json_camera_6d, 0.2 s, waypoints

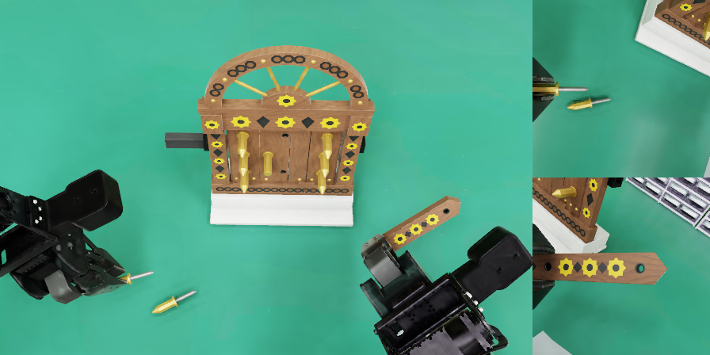R 148 97 816, -9 -33 94, 62 72 32, 25. L -196 128 798, 47 37 80, 27 81 -53, 10. Camera 832, 0 -50 -86
{"right": {"position": [0.148, 0.097, 0.816], "rotation": [0.777, -0.614, -0.139, 0.623, 0.716, 0.316], "gripper": 0.025}, "left": {"position": [-0.196, 0.128, 0.798], "rotation": [0.840, -0.465, -0.279, 0.271, 0.806, -0.526], "gripper": 0.010}}

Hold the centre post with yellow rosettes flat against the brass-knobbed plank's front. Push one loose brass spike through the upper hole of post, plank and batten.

{"right": {"position": [0.141, 0.100, 0.816], "rotation": [0.684, -0.689, -0.239, 0.724, 0.602, 0.336], "gripper": 0.000}, "left": {"position": [-0.170, 0.112, 0.787], "rotation": [0.799, -0.567, -0.202, 0.403, 0.753, -0.520], "gripper": 0.000}}
